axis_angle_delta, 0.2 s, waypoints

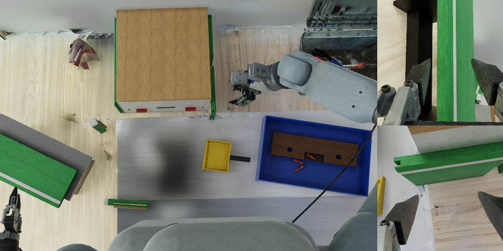R 456 -117 142, 6 48 -88, 100 -10 1, 70. L 151 548 177, 90 9 -42, 43 -21 88, 48. Camera 133 31 1330, 18 -1 -98, -3 -100 0

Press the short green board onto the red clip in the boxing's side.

right position: -2.7 2.1 -2.5; rotation: -0.44 0.23 -0.87 4.5; gripper: 7.0
left position: 0.0 0.0 0.0; gripper: 4.9
